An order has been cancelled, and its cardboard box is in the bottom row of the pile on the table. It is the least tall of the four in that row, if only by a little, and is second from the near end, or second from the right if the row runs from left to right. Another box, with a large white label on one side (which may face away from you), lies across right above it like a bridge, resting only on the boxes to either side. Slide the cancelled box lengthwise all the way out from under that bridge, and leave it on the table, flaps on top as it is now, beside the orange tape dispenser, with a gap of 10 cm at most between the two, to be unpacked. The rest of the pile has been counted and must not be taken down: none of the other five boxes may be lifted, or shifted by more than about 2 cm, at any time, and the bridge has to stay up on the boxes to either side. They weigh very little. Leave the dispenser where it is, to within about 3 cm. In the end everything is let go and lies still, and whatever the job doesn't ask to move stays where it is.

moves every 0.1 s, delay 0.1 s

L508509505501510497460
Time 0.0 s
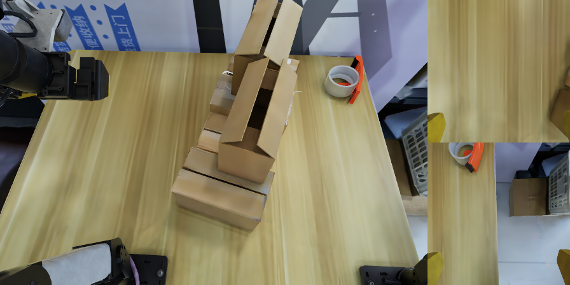C563 R615582310504588548600498495094 L436586318501590543600499499095

L516519510501520495460
L524528514502530492460
L529529518505536490465
L530530520507538488474
L532530521509540487491
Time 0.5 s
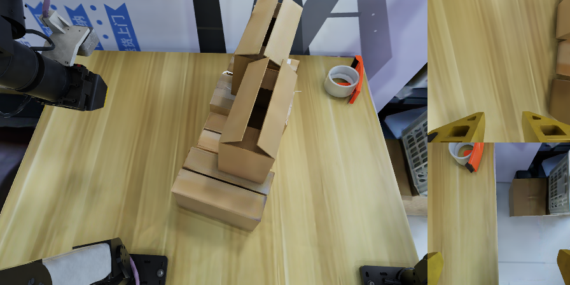C563 R615582310504588548600498495094 L442595320518591538596492474025

L533531520510540486500
L534531518512541486500
L535532516513540485500
L535533514514540485500
L537534512514540484500
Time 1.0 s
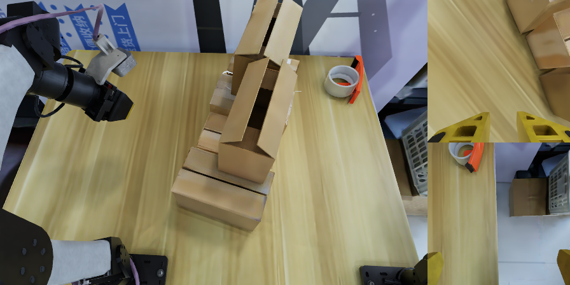C563 R615582310504588548600498495094 L452611325547584527572481434021

L538534510515540483500
L541536507515540482500
L542537504515539482500
L542537501516538481500
L542537498516537481500
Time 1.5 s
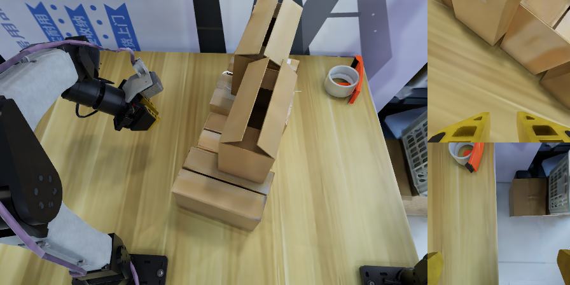C563 R615582310504588548600498495094 L462627329567573510536480409021

L538532496515532481500
L534527495513527483500
L527518496512521485500
L523512497510517486500
L516503499507511489500
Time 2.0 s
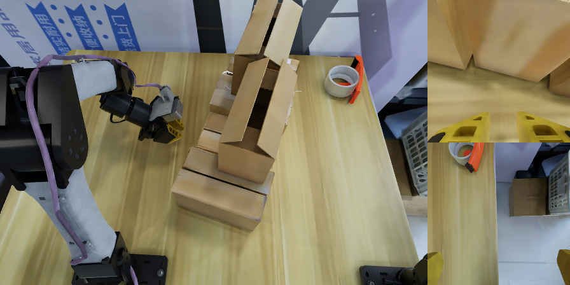C563 R615582310504588548600498495094 L474645327578561489492492401021

L511497500504506491500
L508493499502502493500
L507492499500501494500
L506493498499500494500
L506493498498500494500
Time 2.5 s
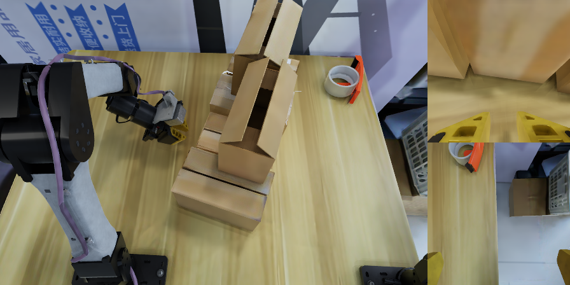C563 R615582310504588548600498495094 L476647328580559487485499401021

L505494497497500495500
L504496497497500497500
L502498497497500498500
L501500497
hold
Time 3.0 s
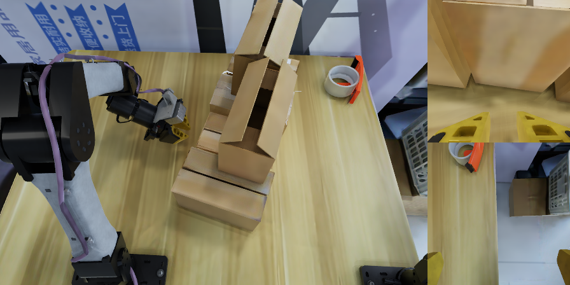C563 R615582310504588548600498495094 L477645328583555486485499401021

hold
hold
hold
R488505501502494501468 L505500499500501500500
R477511503503489503468 L511500497500502498500
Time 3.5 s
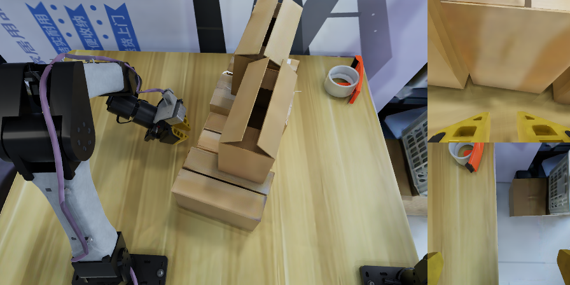C563 R615583310504588548600498495087 L477645327583554486485498401021

R464516504505483504483 L517500495499503497500
R457514506509479505500 L519500494499503496500
R466506507509483504500 L514501496499502496500
R466505508511482505500 L513502496499501496500
R463507510511481506500 L515502495499502496500
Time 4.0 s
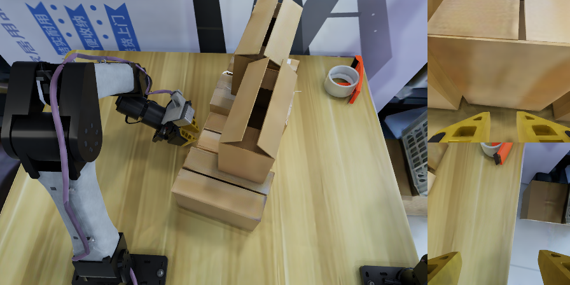C563 R604590310492587549599502513063 L483644325584551481480498402021

R467508507509483505500 L513502495499502496500
R464507507510482505500 L516503494498502495500
R462507508512480506500 L517503494498502494500
R467506506510483505500 L514503495499501495500
R465507506510482506500 L516502493498501494500
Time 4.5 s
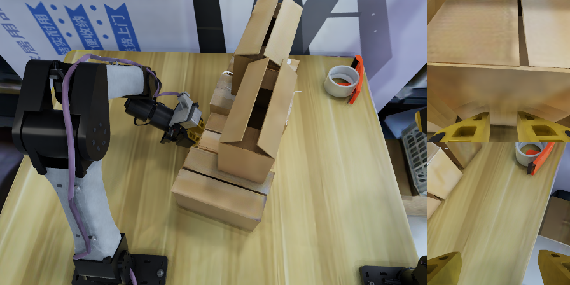C563 R591597311476583551594507533063 L489645324586546477476498403021

R461507507512480506500 L518501493498501493500
R466506505510483506500 L515501494498501494500
R464506504511482506500 L517502493498502494500
R461505505512481507500 L517502493497502493500
R466504503511483506500 L514502494497501494500
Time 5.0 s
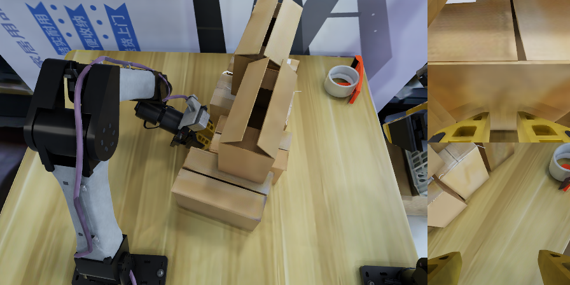C563 R580604311462578550585509552063 L495645322588540474472498404021

R464505503511481507500 L516502494497501493500
R462506503512480508500 L518500494498501492500
R465504501511482507500 L515500494498501493500
R463505500511481507500 L515501493497501493500
R460505501513480508500 L515501494497500493500
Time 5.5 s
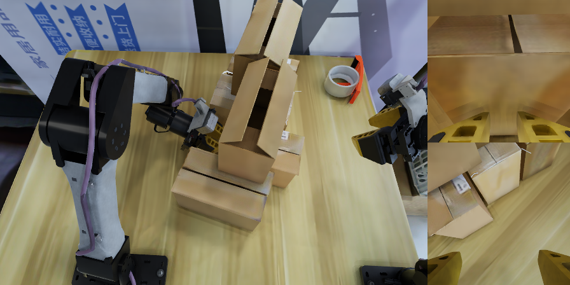C563 R568610310447572545572510569063 L501645320590532470469498405021

R466504500511483507500 L512501495497500494500
R464508498510482507500 L513501494497500494500
R464507499511482508500 L512501495498500494500
R466507498509483507500 L510502496498500495500
R469506498509484507500 L510502496498500495500
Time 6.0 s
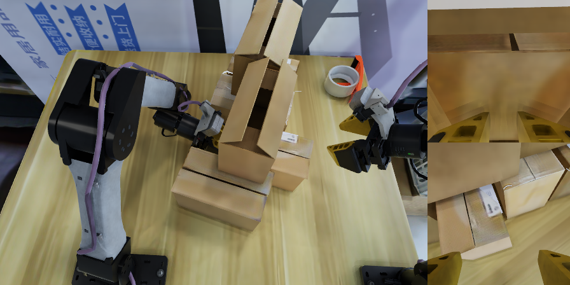C563 R556616309435565539556507582063 L506644318592524468468498405021

R472502499509486507500 L508502497498500496500
R474502497509486506500 L507501497498500496500
R477502497507488505500 L506501497498500497500
R483499498506491505500 L504502498499500497500
R485499498505492505500 L504502497
